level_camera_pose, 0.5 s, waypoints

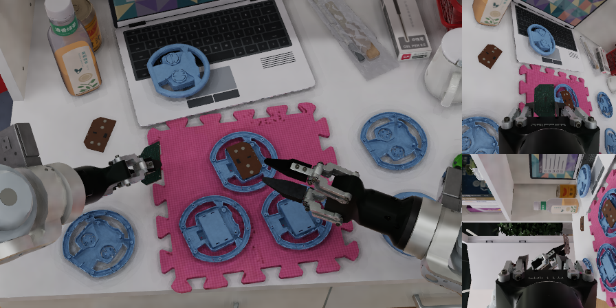R 54 833 438, -92 0 39, 0 100 0, 50. L -121 908 483, 47 69 55, 80 -60 7, 36. Camera 1007, 0 87 49, 100 0 0
R513708359408500539500600500050 L470727371547569555580440507036

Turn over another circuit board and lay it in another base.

R513708359408500539500600500049 L490715362575529559534406503025
